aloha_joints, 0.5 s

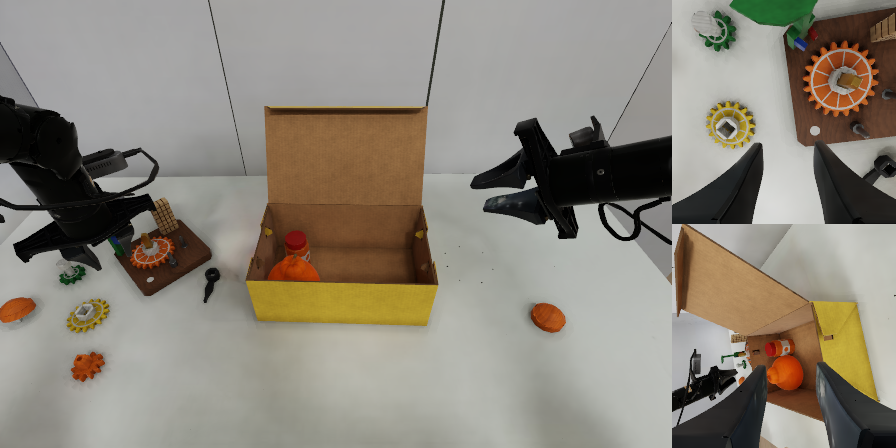R joints -11 93 -54 72 53 -33, 385 -215 197, 50 66 -55, -19 -54 -82, 35. L joints 0 105 -69 12 48 -46, 381 327 96, 16 14 -98, 60 -80 -1, 36. Camera 15 -16 491, 73 1 -68, -1 -100 -2
[0.001, 1.825, -1.212, 0.214, 0.840, -0.797, 0.36, -0.190, 1.631, -0.944, 1.257, 0.926, -0.572, 0.35]

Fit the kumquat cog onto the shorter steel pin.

[0.152, 1.521, -0.700, 0.031, 0.631, 0.023, 0.36, -0.190, 1.631, -0.944, 1.257, 0.926, -0.572, 0.35]
